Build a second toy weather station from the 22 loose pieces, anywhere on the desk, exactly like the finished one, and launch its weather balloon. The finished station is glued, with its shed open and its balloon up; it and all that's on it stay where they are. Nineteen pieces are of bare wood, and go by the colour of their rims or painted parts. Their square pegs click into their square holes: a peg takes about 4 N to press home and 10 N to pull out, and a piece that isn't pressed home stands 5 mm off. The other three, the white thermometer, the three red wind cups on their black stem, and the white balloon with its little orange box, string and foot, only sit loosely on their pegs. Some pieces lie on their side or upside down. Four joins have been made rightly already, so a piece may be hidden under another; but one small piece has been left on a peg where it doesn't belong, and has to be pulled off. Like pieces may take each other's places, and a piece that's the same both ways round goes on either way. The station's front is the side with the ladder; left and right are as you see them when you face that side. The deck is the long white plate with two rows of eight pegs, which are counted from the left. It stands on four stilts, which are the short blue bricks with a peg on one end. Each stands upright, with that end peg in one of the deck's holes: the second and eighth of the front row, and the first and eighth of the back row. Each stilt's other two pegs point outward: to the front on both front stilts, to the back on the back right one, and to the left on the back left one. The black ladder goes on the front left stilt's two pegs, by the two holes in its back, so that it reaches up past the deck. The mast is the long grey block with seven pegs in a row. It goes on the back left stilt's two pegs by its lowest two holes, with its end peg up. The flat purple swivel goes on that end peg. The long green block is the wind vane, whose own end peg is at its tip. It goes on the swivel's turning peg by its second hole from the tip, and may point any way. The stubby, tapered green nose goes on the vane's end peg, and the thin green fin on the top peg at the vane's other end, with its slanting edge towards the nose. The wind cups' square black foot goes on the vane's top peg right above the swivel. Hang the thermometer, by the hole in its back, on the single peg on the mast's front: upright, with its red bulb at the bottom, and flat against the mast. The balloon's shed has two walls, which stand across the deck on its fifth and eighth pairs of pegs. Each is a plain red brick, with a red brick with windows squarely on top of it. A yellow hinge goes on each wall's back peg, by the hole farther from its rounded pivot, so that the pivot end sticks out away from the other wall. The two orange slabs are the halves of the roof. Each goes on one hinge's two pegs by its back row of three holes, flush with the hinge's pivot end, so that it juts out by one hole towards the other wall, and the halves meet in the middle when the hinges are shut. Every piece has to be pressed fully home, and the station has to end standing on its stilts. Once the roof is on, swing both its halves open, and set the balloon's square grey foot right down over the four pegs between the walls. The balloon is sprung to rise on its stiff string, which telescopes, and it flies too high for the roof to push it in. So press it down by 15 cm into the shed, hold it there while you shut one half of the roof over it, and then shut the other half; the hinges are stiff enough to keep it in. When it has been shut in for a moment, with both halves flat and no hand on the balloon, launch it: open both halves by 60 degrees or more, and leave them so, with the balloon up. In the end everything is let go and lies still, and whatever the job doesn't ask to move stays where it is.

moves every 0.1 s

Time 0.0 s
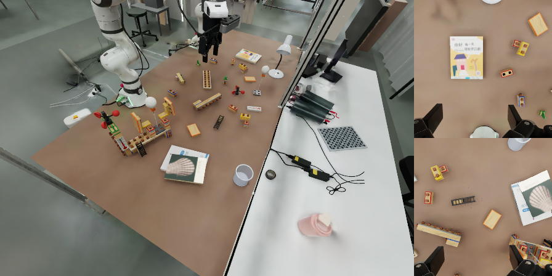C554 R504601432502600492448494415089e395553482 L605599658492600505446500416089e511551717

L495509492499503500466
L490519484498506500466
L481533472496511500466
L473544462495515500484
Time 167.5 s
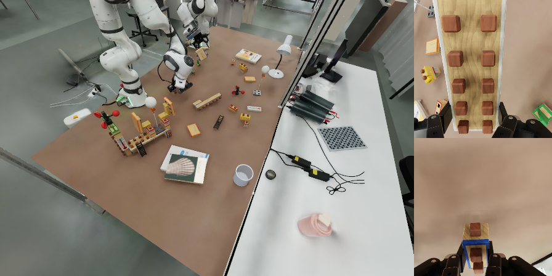C554 R438705512459586530440499420032e395552493 L502676617558579481419558497064e497550718

R495489503
R494492504
R494494504
R494494504
R494494504
R494494504
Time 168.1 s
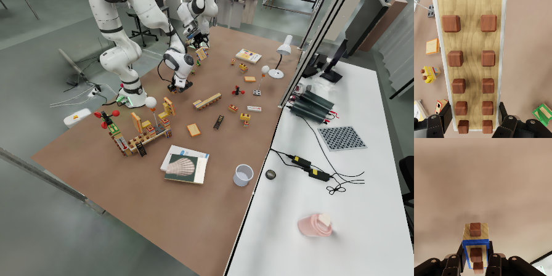C554 R438704512459586530440499420032e393552495 L502676617558579481419558497064e497550718

R494494504
R494494501
R496495499
R497497497
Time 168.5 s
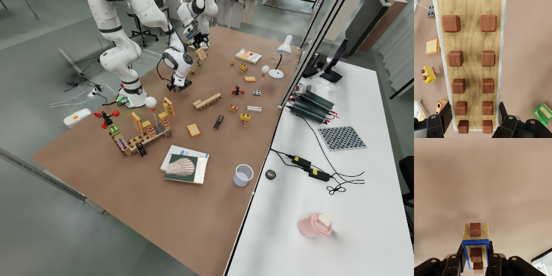C554 R437703513459586530440499420032e391551496 L502676617558579481419558497064e497550718

R499498498
hold
hold
hold
hold
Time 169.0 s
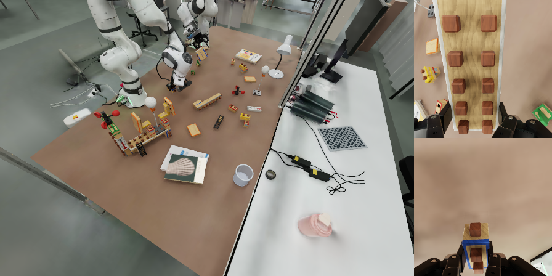C554 R437703513460587529440499420032e390551497 L502676617558579481419558497064e497550718

R506498504503496496490 L501498495497497504490
R513495507505492493490 L502496490494494508490
R523491513508487488490 L503492482489489515490
R533487517509482485490 L504489476485486520490
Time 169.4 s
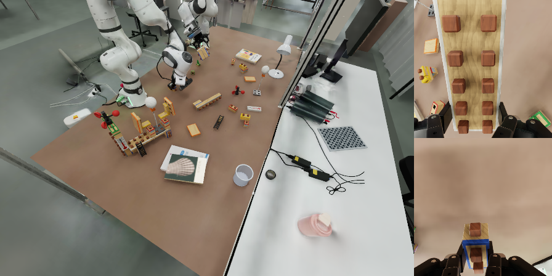C554 R440702516463587532448509415032e388551498 L503676614554581479416553489064e498550718

R541484522510478481490 L506485472483482525490
R546483524510476479490 L507482472483479528490
R548482526510475478490 L507480471483477530490
R548483526510474478490 L506479471483477530490
